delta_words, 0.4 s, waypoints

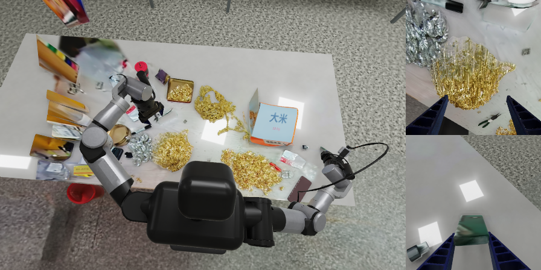R 767 1097 235, 47 64 61, 80 0 -60, 43. L -255 966 399, 5 100 -5, 76 0 65, 75. Camera 1209, 1 95 30, 100 -1 0

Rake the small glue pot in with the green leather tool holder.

R left 21 down 41 near 28 tipaway 0 close 43 L right 0 open 1
